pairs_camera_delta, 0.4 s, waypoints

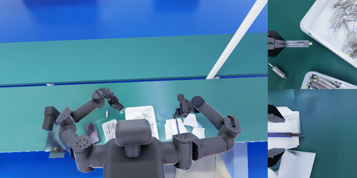R 363 228 1256, 1 52 85, 100 -4 1, 58. L -143 149 1299, 13 51 85, -76 60 -24, 3. Camera 1290, -2 -52 -85

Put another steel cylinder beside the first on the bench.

R: grip=+1 | L: position x=-60 y=-9 z=+20 rotation rx=-1.9 ry=+9.8 rz=+24.5 grip=-3
